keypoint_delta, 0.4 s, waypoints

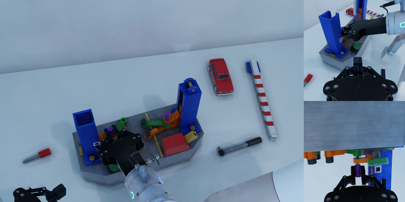R -83 612 318, -45 35 83, -88 0 -48, 10. L -162 574 183, 67 27 69, 71 -1 -70, 0. Camera 731, 0 84 55, 100 0 0

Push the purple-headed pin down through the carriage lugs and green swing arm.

R500505499492500496510500507 L500500500499501500499501500
